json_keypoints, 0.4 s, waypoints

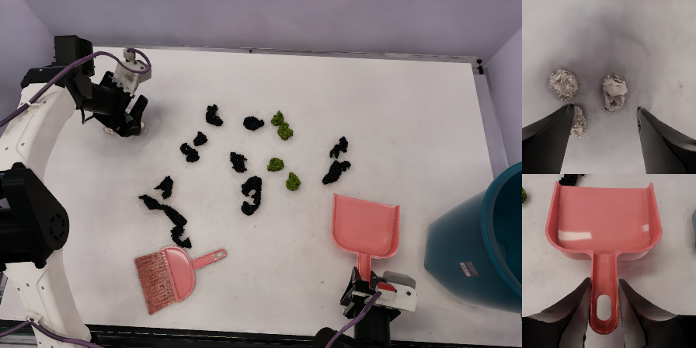R 191 -199 88, 92 -15 -36, -17 -99 0, 25. L 526 337 40, 36 -25 -90, -58 -82 0, 64. Camera 147 2 763, 34 1 -94, 4 -100 1
{"right": {"points": [80.4, -180.3, 131.1, 194.6, -176.4, 88.0, 187.1, -221.1, 87.9]}, "left": {"points": [483.6, 367.6, 147.6, 502.1, 303.0, 39.6, 550.6, 371.7, 39.5]}}

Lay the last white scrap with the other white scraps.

{"right": {"points": [80.3, -180.7, 131.3, 192.4, -188.8, 88.0, 189.1, -208.5, 88.0]}, "left": {"points": [478.5, 368.2, 184.7, 497.1, 302.8, 77.2, 546.6, 371.3, 77.3]}}
